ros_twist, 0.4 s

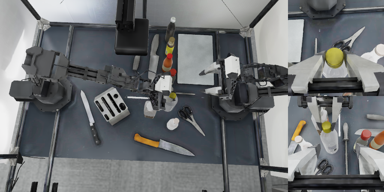R 1 -244 298, -1 81 -58, 100 1 0, 62. L -35 -140 201, -4 -81 -59, -100 5 0, 30. Camera -267 -27 1037, 26 1 -96, 5 -100 0

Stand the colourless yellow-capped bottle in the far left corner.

right_twist: {linear: {x: 0.000, y: 0.000, z: 0.000}, angular: {x: 0.00, y: 0.00, z: 0.00}}
right_gripper: {position: 0.062}
left_twist: {linear: {x: -0.001, y: -0.001, z: 0.004}, angular: {x: -0.01, y: 0.00, z: 0.00}}
left_gripper: {position: 0.000}
